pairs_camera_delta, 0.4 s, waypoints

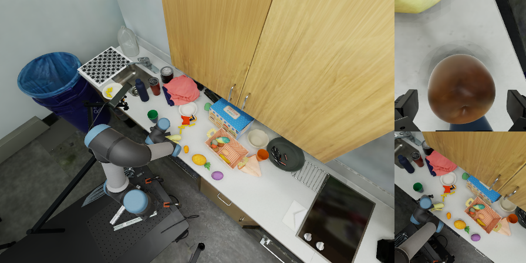R -288 -29 1388, -30 7 95, -92 24 -31, 82. Camera 1272, 0 -46 -89

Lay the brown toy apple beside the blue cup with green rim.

position x=+5 y=-11 z=-33 rotation rx=+0.0 ry=+0.0 rz=+0.1 grip=+1
